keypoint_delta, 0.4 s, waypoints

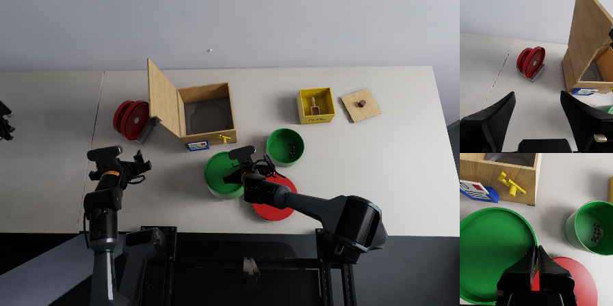R 10 916 240, -8 87 48, 97 -4 23, 5. L -347 775 241, -15 66 74, 98 2 18, 75. Camera 1031, -5 95 30, 100 5 0

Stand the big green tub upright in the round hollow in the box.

R517432500480502483472510477 L508496507512495495536521497
